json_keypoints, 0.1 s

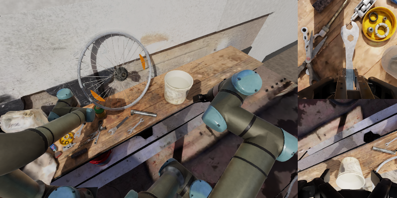R 370 -357 420, 48 -1 -88, -1 100 -2, 87. L 478 382 62, 0 0 -100, 25 97 0, 18. Camera -71 -55 980, 63 -3 -77, -4 -100 1
{"right": {"points": [312.1, -356.1, 525.4, 370.5, -410.6, 421.1, 369.1, -303.4, 419.4]}, "left": {"points": [478.1, 382.2, 181.8, 482.7, 400.5, 61.8, 473.3, 363.7, 61.8]}}

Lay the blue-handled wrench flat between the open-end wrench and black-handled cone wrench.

{"right": {"points": [312.1, -356.1, 525.4, 370.6, -410.6, 421.1, 369.1, -303.3, 419.4]}, "left": {"points": [454.2, 328.0, 191.4, 457.3, 337.6, 71.4, 450.7, 318.3, 71.4]}}
